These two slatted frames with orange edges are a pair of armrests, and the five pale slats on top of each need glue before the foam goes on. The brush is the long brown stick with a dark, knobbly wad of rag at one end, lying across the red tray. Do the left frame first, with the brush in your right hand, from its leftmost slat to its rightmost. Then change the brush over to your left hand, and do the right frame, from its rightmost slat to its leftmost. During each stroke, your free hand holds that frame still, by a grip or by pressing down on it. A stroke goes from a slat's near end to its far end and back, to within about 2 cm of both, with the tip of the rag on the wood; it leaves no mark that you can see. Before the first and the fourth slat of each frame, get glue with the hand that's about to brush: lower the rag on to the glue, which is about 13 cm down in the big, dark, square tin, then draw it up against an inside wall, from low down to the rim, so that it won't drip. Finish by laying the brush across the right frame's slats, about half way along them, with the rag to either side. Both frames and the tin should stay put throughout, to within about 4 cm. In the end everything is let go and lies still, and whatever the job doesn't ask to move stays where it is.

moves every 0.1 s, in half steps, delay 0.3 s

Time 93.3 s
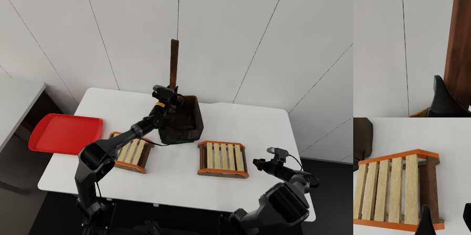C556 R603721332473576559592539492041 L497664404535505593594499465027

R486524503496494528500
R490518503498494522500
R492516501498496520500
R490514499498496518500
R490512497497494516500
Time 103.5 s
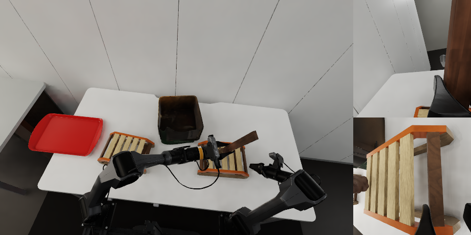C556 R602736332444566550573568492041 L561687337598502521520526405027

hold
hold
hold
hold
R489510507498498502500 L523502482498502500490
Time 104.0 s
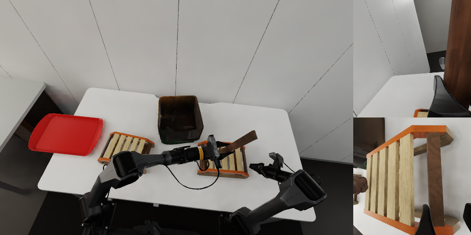C556 R602736332444566550573568492041 L561686336598500520519525405027

R475520512498496504500 L547500462498508496490
R471524515498496504500 L554498455498508496490
R474526520 L560498451498510496490
R480524524 L558498457498508496490
R484520523 L555498461498508496490
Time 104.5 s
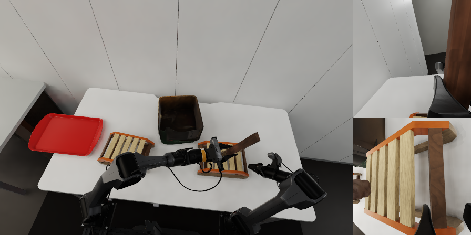C556 R599738332442566548572569493041 L566686332598499517517523404027

R491514517 L536500477
R495508512 L529500483
R497506510 L527498486500502500490
R497504508 L527498486
R499504508 L525498486500502500490
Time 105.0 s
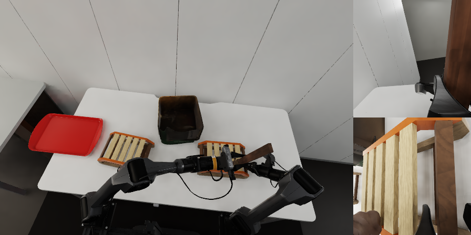C556 R595742335440565547571570493041 L576686323599495511512521403027

R497504508 L521500488
R499504508 L517498490500502500490
R499504508 L515498493
R499502508 L516498495
R499502508 L515498493502502502490
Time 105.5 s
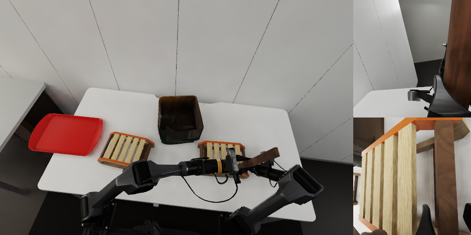C556 R595743335441565547571570493041 L581686320599494509510520403027

R499502506 L512498495
R499502506 L506498497
R501502506
R501502506
R500500504
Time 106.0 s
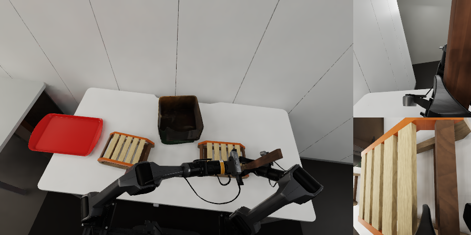C556 R594743335441565547571570493041 L584686318599493507509519402027

hold
hold
hold
hold
hold
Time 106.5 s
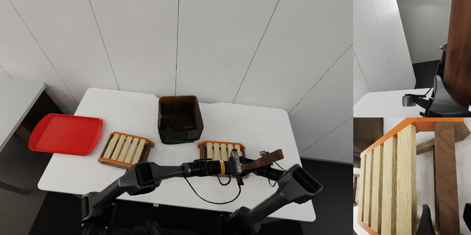C556 R594744336441565548572569493041 L584686318600494507508520402027

R500500502500500500460
R500500502500500500460 L500498502
R500500502500500500473 L502516500
R502500500498500500480 L502534498
R504500500500500500480 L502532500
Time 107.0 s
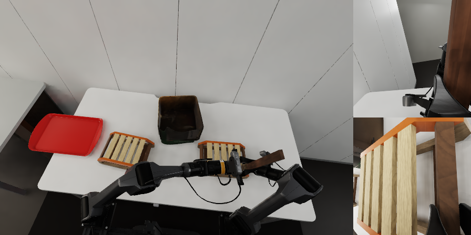C556 R594744336441565548572570493023 L584686318600494507508521403027

R504500502500500500480 L500522502
R502500502 L500510524502498498490
L502512546
L504510570506496497490
L504512590506494499490
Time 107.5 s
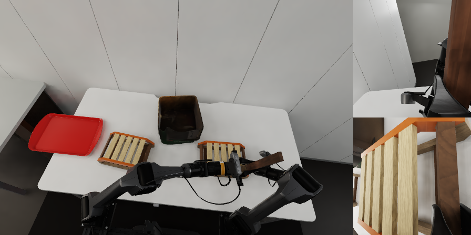C556 R594744336441565548571570493020 L584689318600494507508521403027

L500512574504494502490
L502512574504494504490
L505514582506494503490
L506514564504496504490
L502516570504496504490
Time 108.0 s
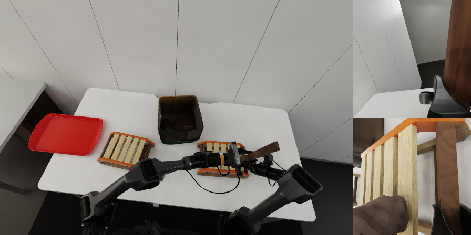C556 R594744336441565548571570493020 L586689330599492509511524404027

L503514582504496502490
L502514568
L499516560500494504490
L499514552500494504490
L500514522
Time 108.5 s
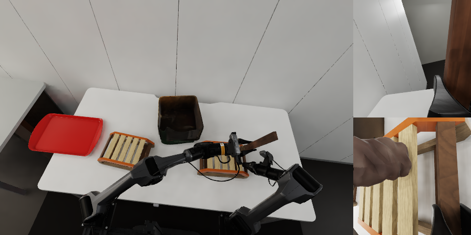C556 R594744336441565547571570493020 L588689341599491509512528405027

L496514496496498502490
L493514462494500503490
L492512434492502503490
L495510440492504501490
L496510428492506499490
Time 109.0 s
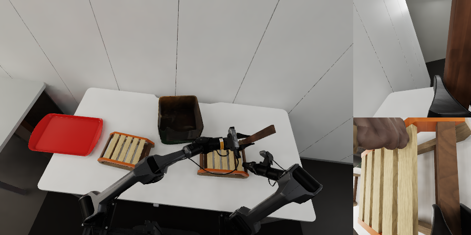C556 R594744336441565547571570493020 L587690348599492512514530406027

L493510422490506499490
L494510436492504501490
L494508428490504501490
L493508422490504501490
L493508438490504501490
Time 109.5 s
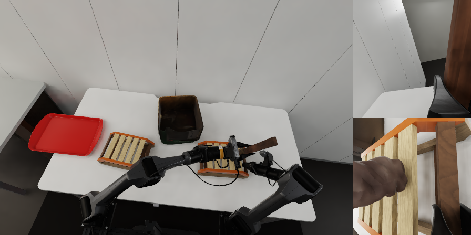C556 R594744336441565547571570493020 L586690337599492510512528405027

L495508438492504501490
L493508438492504501490
L492508453492502501490
L495508466494502499490
L497488490494500505490
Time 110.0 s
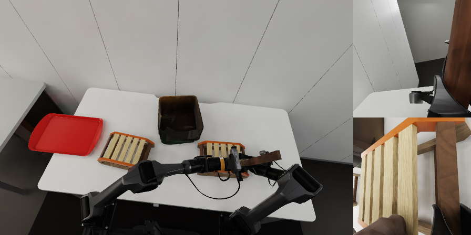C556 R594744336441565547571570493020 L585689323599494508509524403027

L499466508495498508490
L475474516495496514490
L452484522497496514490
L457512518499496508490
L477540514499496506490
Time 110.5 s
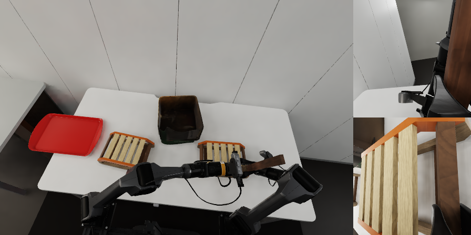C556 R594744336441565547571570493020 L584688317600497507507520402027

L491536513
L495518510
L499510530502500498490
L501508554
L503508576504498500490
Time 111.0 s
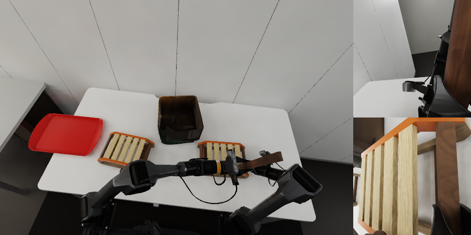C556 R594744336441565547571570493020 L579689319600503509508520402027

L502510594
L501510576
L502510574502496502490
L505510580
L504512568
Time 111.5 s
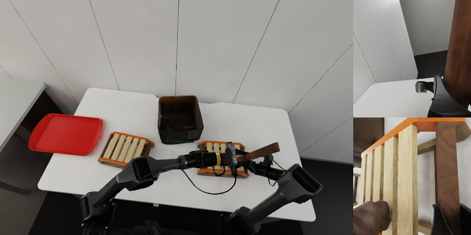C556 R594744336441565547571570493020 L580689329600501509508522403027

L502512574502498504490
L501512584
L500512572
L499514562500496504490
L499514556
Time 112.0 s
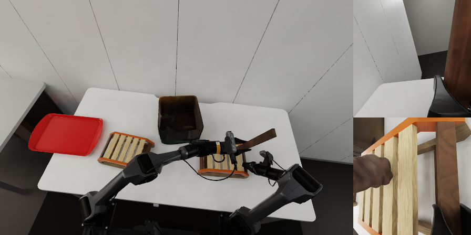C556 R594744336441565547571570493020 L582689343600501509509524403027

L500512522
L495512494
L493512461496498502490
L492512432494498501490
L494510436494500501490
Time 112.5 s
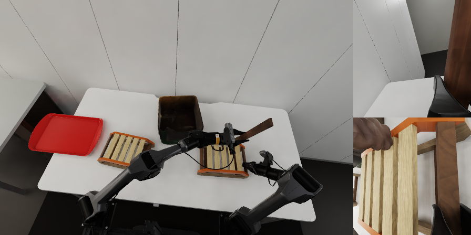C556 R594744336441565547571570493020 L582690352599501510509525404027

L496510428492502499490
L493510422492502499490
L494510432494502501490
L493510424494502501490
L493510420492502501490
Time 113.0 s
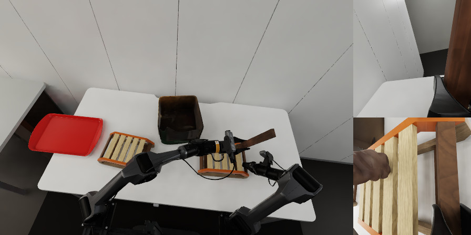C556 R594744336441565547571570493020 L581690341599502511510525404027

L492510432492502499490
L493508438494502499490
L493508446
L494508452494500501490
L495508466
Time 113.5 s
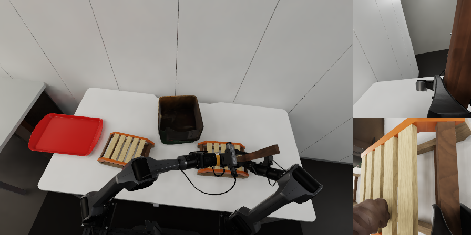C556 R594744336441565547571570493020 L580690326600502510509522403027

L496508478
L495508486
L495500494
L496494496
L496488500
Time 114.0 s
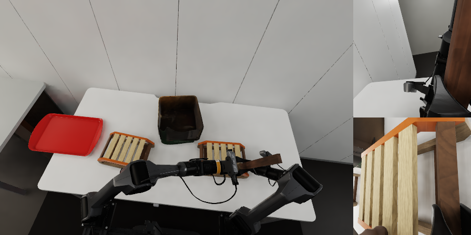C556 R594744336441565547571570493020 L579690319600502509509521403027

L496484502
L496480502
L496476504
L497476506
L497480506
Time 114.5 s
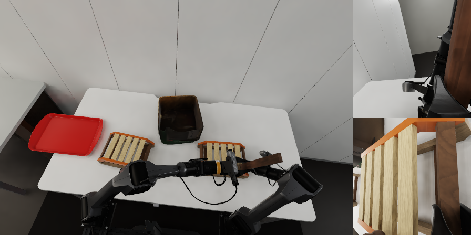C556 R594744336441565547571570493020 L579689318600503509508520402027

L497484506
L497488506
L497490506
L497488506
L497488506
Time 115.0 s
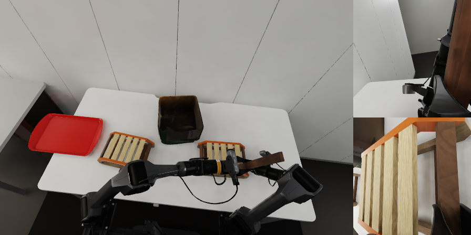C556 R594744336441565547571570493020 L579687318600503509508519402027

L499490506
L499494506
L498498504
hold
hold
hold
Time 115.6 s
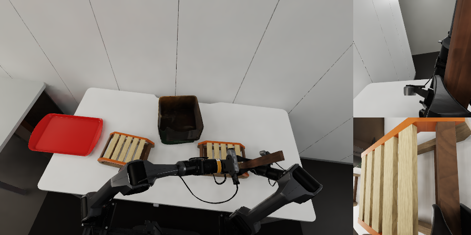C556 R594744336441565547571570493020 L579686319600503509508520402027

hold
L470508501502498504490
L442514503505496508490
L436512502507496507490
L460522501
L484534499
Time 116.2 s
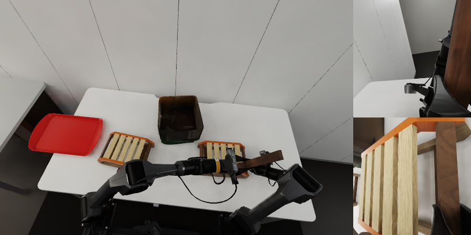C556 R594744336441565547571570493020 L576686318599505510508520402027

L496528500
L500520502
L502516524
L504514548
L506512570
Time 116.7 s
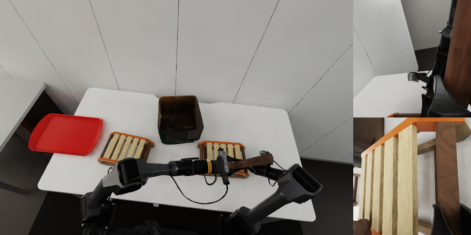C556 R594744336441565547571570493020 L569689319599506512510523403027

L507510582502500500490
L508510564
L510512563
L510516569
L509518559
